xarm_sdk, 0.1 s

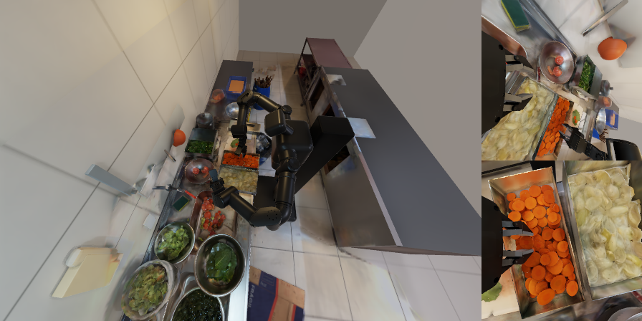R 297 -107 72, 3 13 -99, 96 -27 -1, 32. L 448 240 231, 30 -64 -71, -91 -43 0, 49. Camera 239 648 1185, 4 -53 -85, -99 -10 1
right.set_servo_cartesian([297.0, -106.6, 72.2, -179.6, -7.6, 74.4])
right.set_gripper_position(252)
left.set_servo_cartesian([448.5, 239.7, 231.2, 180.0, -45.0, -64.8])
left.set_gripper_position(394)

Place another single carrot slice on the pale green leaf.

right.set_servo_cartesian([329.4, -151.4, 84.1, -179.9, -5.0, 64.0])
right.set_gripper_position(163)
left.set_servo_cartesian([448.5, 239.6, 231.2, 179.9, -45.0, -64.8])
left.set_gripper_position(401)
